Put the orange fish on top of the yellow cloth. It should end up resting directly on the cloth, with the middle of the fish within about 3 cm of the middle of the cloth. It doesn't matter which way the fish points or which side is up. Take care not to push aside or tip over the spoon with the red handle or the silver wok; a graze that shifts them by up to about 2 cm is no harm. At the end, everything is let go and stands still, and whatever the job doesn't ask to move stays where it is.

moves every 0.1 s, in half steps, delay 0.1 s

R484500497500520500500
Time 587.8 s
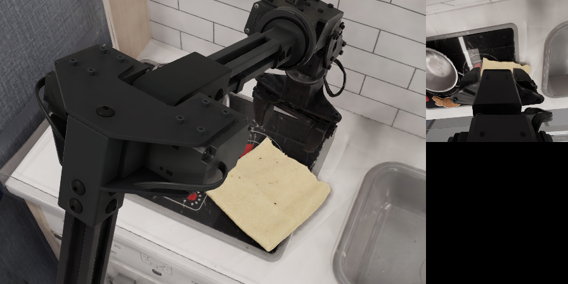C556 R520636345494600496418498557056

R472498499502542496500
R444498493500556494500
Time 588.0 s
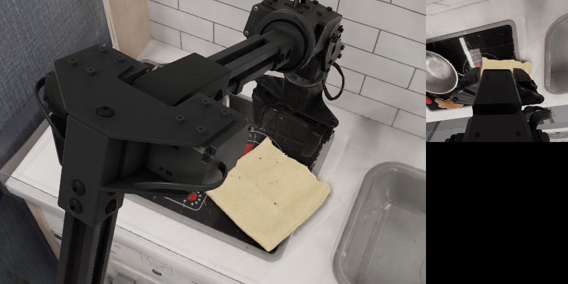C556 R519637344493600494424498565056

R424492497504564492500
R404490498504568492500
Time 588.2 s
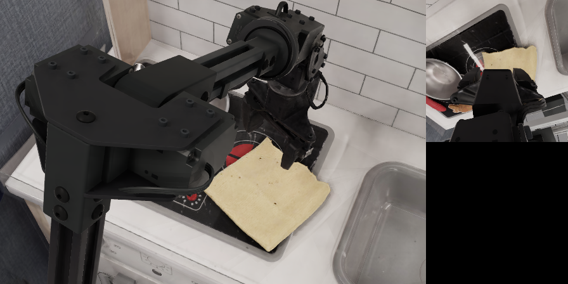C556 R513638342493600494444501583056

R398490497504572492500
R394490497504572492500
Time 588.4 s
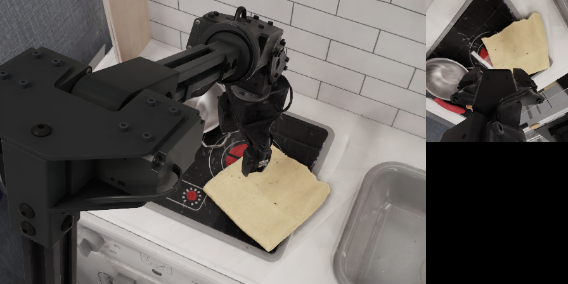C556 R504638341493600495471503596056

R392492495504570492500
R404496496506564492500
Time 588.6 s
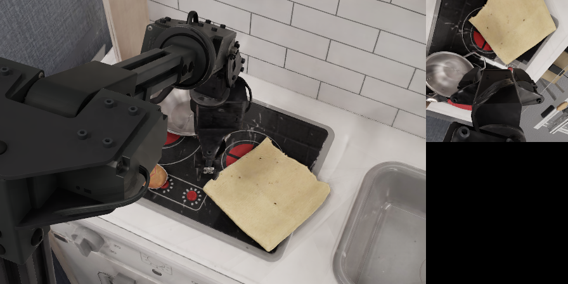C556 R494638339494600495502505600056

R414500498504560492500
R440508501504550492500
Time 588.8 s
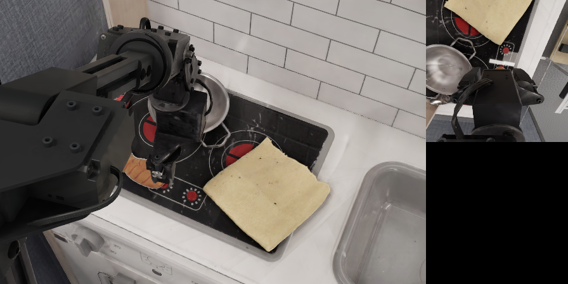C556 R486638338496600496529505595056

R462516504504540494500
R480510503504520496500
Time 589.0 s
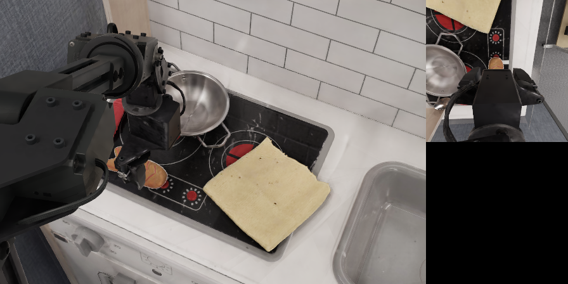C556 R481639338497600496547505588056

R492502504
R498498504
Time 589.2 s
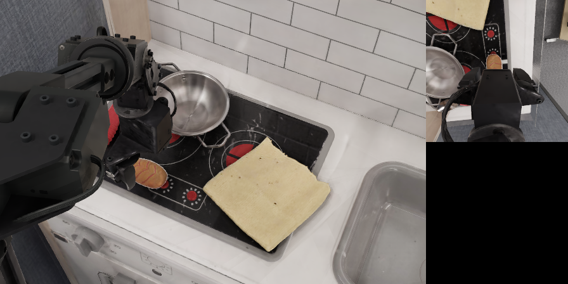C556 R479640338498600497552504585056

R500498506
R500498506
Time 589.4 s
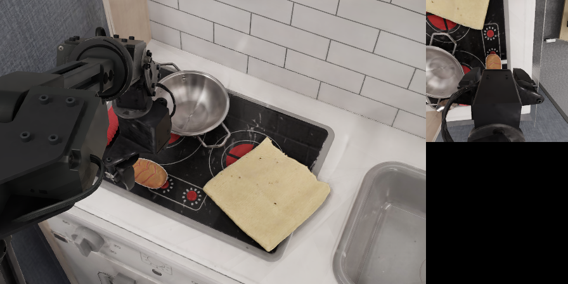C556 R479640338498600497552504585056

R500498506
hold
